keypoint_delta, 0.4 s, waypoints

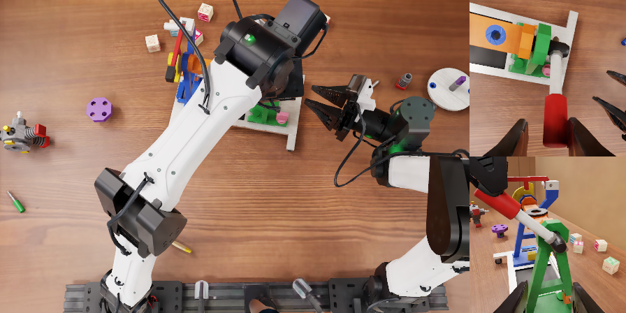R 150 710 345, -88 1 47, 47 -1 88, 31. L 66 645 330, 16 93 32, 98 -17 1, 29. Camera 886, -1 95 30, 100 1 0

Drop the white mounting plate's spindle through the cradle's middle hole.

R500500500502499504498500496 L499479491510494507501498508
